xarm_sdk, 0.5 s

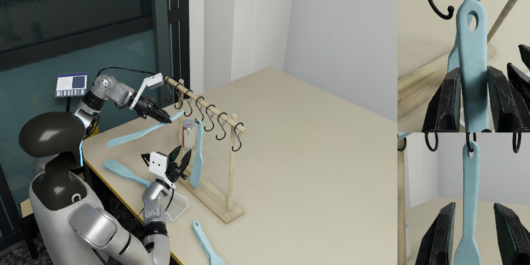R 360 -18 242, 87 26 41, 28 -96 1, 31. L 373 74 303, 58 -63 -52, -58 -77 27, 20. Camera -218 -757 957, 54 62 -57, 76 -65 0
right.set_servo_cartesian([359.8, -18.3, 242.5, 0.9, -65.8, -164.3])
right.set_gripper_position(323)
left.set_servo_cartesian([373.0, 73.8, 303.1, 152.8, -54.3, -14.7])
left.set_gripper_position(210)

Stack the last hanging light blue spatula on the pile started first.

right.set_gripper_position(344)
left.set_servo_cartesian([346.3, 98.4, 237.3, 159.7, -52.9, -33.5])
left.set_gripper_position(0)
